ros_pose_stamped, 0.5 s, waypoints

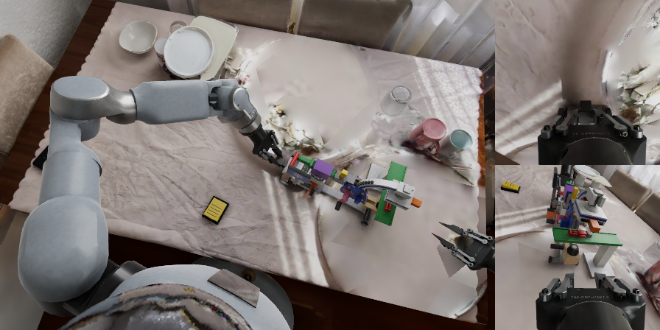R 453 -402 153, 31 76 -57, 94 -16 30, 32. L 477 69 37, -3 -61 -79, 100 -3 -1, 24. Camera 100 -12 1011, 31 16 -94, 46 -89 0
right_pose: {position: {x: 0.4525, y: -0.4016, z: 0.1529}, orientation: {x: -0.631, y: -0.622, z: -0.427, w: 0.183}}
right_gripper: {position: 0.0323}
left_pose: {position: {x: 0.4767, y: 0.0687, z: 0.0366}, orientation: {x: 0.680, y: 0.659, z: -0.233, w: 0.222}}
left_gripper: {position: 0.0240}

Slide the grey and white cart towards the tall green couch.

right_pose: {position: {x: 0.4527, y: -0.4017, z: 0.1530}, orientation: {x: -0.630, y: -0.622, z: -0.426, w: 0.183}}
right_gripper: {position: 0.0324}
left_pose: {position: {x: 0.4761, y: 0.0659, z: 0.0375}, orientation: {x: 0.680, y: 0.659, z: -0.232, w: 0.222}}
left_gripper: {position: 0.0392}
